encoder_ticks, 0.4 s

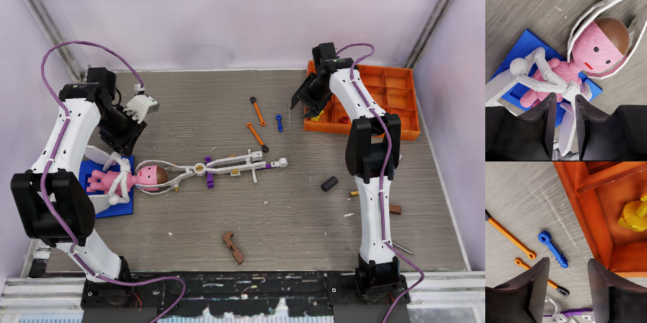R joints 8 140 126 -55 -7 45, 527 -178 63, 35 19 -92, -52 -78 -36, 41. L joints 1 98 88 -67 10 41, 338 305 154, 21 -17 -96, -66 -75 -2, 20. Camera -162 -9 962, 49 1 -87, -1 -100 -2
2143,3638,3483,1426,1965,2564,41,2055,3167,3050,1283,2156,2518,20

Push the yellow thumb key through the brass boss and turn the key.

2119,3586,3470,1379,2086,2590,41,2057,3153,3031,1277,2157,2500,20
